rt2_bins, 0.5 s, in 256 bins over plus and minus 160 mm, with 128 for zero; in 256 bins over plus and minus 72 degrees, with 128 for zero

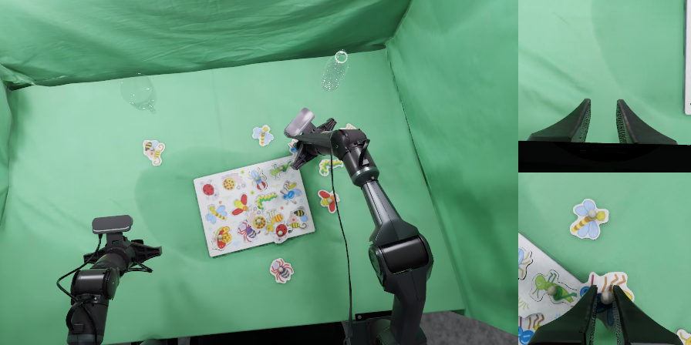R 507 -142 66, 28 34 -90, 70 -71 -5, 11. L 277 293 134, 26 2 -97, 1 -100 -2, 28. Camera 251 -7 1037, 19 -2 -98, -10 -100 0

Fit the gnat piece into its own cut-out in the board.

0 56 141 120 126 138 139 255 128 132 121 128 128 128 182
